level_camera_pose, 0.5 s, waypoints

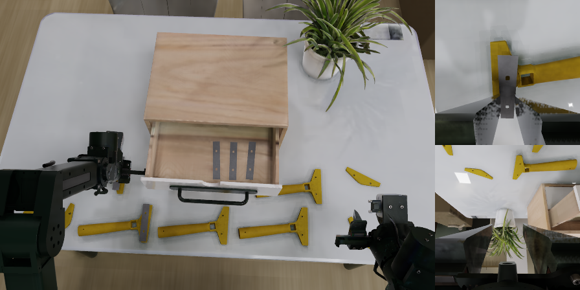R 305 735 154, 1 66 75, -100 -1 1, 44. L -278 927 316, -8 94 33, -99 -10 5, 17. Camera 969, 0 92 39, 100 1 0
R576684288501566575400499501044 L431732329492594533401490505017

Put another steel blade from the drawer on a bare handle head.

L431734329493594533401491504002
